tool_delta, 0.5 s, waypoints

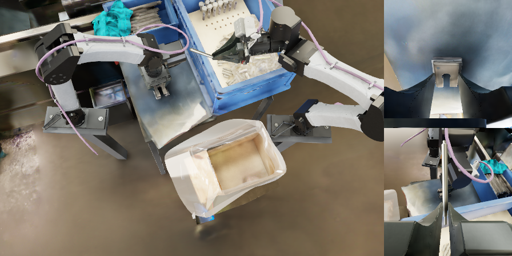R 66 773 425, -99 13 -9, -10 -12 99, 8. L -126 992 428, -10 98 19, 92 1 39, 39. Camera 1024, 0 97 26, 100 0 0

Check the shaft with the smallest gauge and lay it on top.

R500500500500500500492 L500501494498499499511
